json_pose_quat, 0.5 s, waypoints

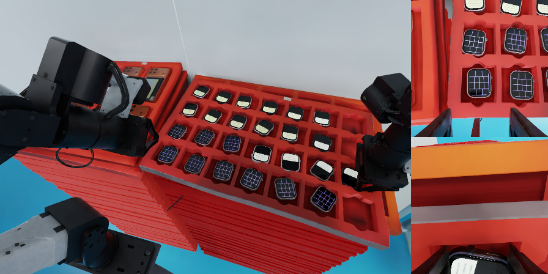R 283 -182 -20, -1 6 -100, -100 8 1, 48. L 202 270 140, 57 -4 -82, -7 -100 0, 47. Camera -19 30 465, 57 27 -77, 27 -95 -14
{"right": {"position": [0.283, -0.182, -0.020], "rotation": [0.017, -0.678, 0.735, 0.026], "gripper": 0.048}, "left": {"position": [0.202, 0.270, 0.140], "rotation": [0.012, 0.953, -0.033, 0.302], "gripper": 0.047}}

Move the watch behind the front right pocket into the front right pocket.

{"right": {"position": [0.283, -0.184, 0.014], "rotation": [0.025, -0.678, 0.734, 0.032], "gripper": 0.037}, "left": {"rotation": [0.012, 0.953, -0.033, 0.301]}}
